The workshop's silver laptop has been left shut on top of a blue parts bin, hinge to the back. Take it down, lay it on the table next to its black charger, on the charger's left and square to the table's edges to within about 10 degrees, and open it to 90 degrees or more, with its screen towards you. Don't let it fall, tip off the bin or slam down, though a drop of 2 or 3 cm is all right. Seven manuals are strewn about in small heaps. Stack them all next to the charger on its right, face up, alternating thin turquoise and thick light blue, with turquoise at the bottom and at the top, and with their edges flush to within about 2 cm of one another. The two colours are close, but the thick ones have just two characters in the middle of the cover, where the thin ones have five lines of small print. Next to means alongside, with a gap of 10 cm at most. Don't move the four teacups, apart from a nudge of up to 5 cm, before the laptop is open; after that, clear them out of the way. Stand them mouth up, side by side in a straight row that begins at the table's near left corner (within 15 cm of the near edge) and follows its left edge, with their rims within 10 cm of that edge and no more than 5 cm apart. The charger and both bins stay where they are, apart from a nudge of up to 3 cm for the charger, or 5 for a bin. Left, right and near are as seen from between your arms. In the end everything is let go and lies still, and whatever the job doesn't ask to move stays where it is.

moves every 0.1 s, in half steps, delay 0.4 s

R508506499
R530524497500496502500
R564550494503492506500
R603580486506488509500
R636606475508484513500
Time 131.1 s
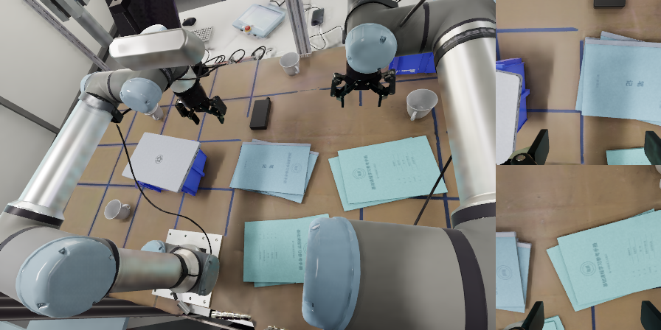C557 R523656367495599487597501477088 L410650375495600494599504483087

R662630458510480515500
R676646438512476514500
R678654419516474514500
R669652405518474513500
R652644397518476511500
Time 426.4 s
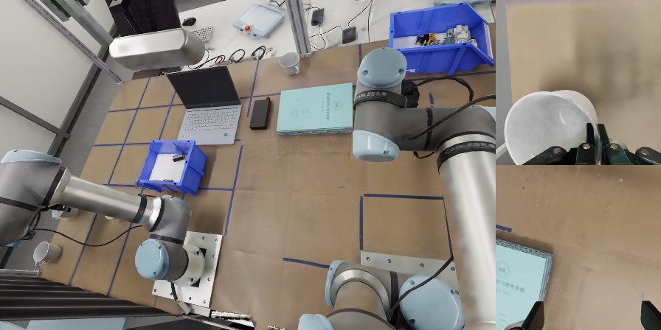C557 R524670359498598522508522403088 L188707337480598505597520484006

L489498480
L493498491
L495496497
L496496499
L496496501
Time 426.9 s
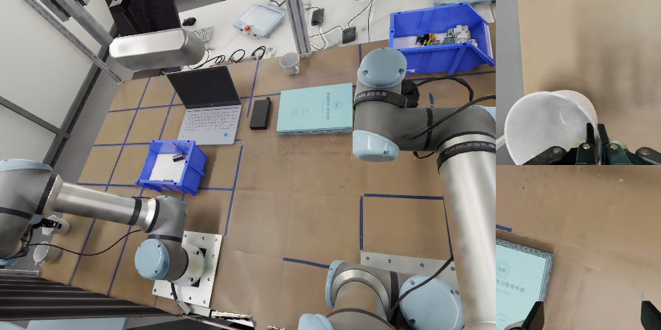C557 R524670359498598522508522403088 L181708321478598503596522484006

hold
hold
hold
hold
L502506500
L502510500
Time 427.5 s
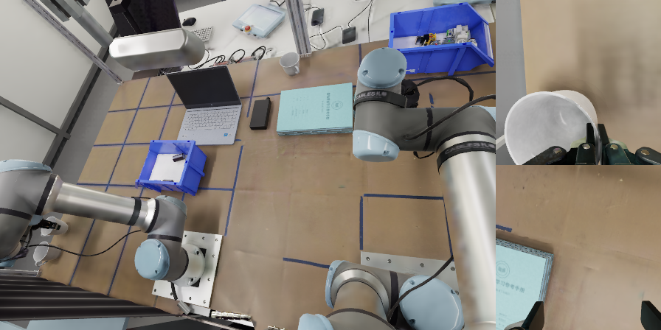C557 R524670359498598522508522403088 L180708320478597503596522484006

L502510500
L502514500
L502514500
L502514500
L504514499
L504512499
L504512499
L504512499
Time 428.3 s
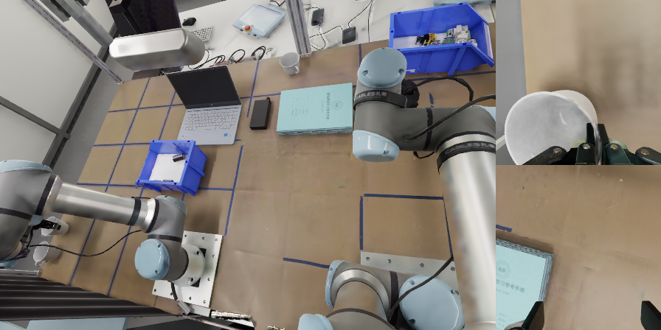C557 R524670359498598522508522403088 L179709320477597503596523484006

L502512500
L502512500
L502512500
L504512499
L504512499
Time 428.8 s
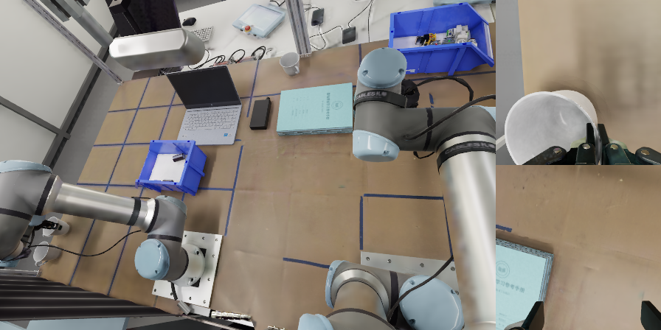C557 R524670359498598522508522403088 L180710320477597503596523484006

L504512499
L504510499
L502508500
L502506500
L502506500
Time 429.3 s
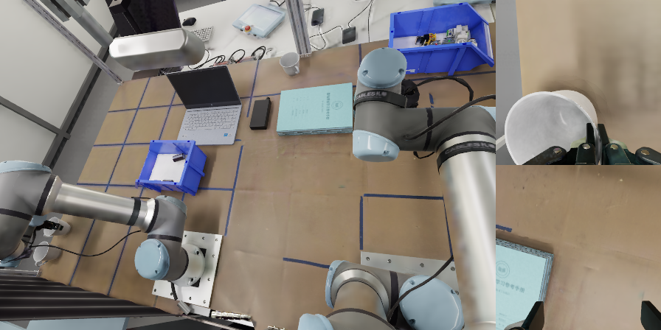C557 R524670359498598522508522403088 L179712320477597503596523484006

L502504500
hold
hold
hold
hold
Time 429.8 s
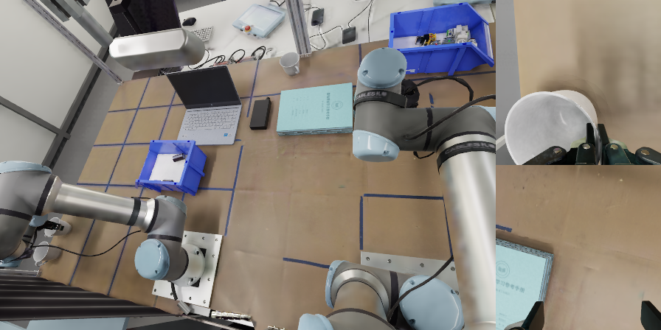C557 R524670359498598522508522403088 L180712320477597503596523484006

L502502500500500500535
L502502500500500500535
L502500500500500500535
L504500499500500498535
L504486499500500500524
L506476499500500500509
L510450498
L514428498
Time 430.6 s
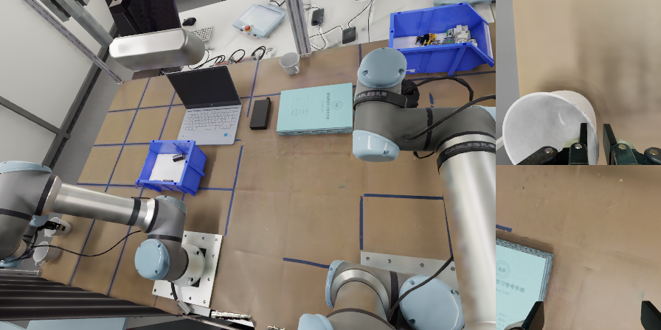C557 R524670359498598522508522403088 L180713320477597503596523484025

L516404498
L514386498
L508386499
L504394499
L502422498
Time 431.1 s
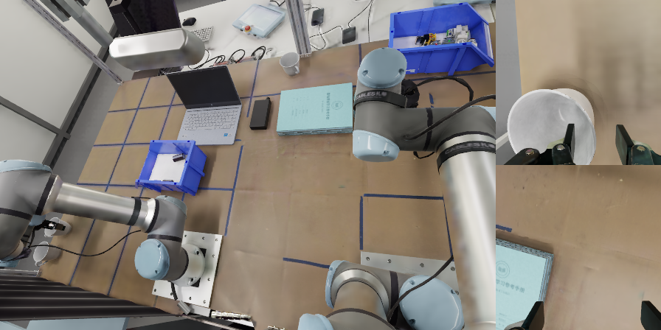C557 R524670359498598522508522403088 L181709320478597503596522484042

L500448498
L500468498
L498480500
L498486500
L498490500
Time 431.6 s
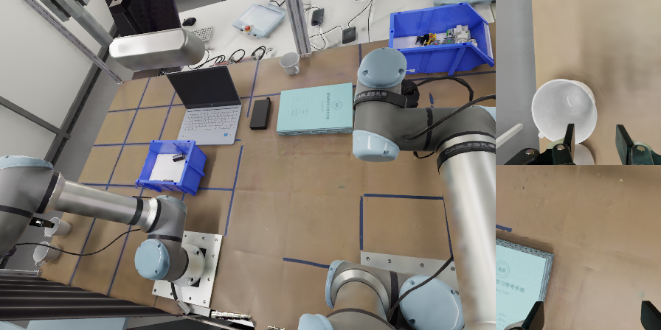C557 R524670359498598522508522403088 L183694320478597503596522484042

L498494500
hold
hold
hold
hold
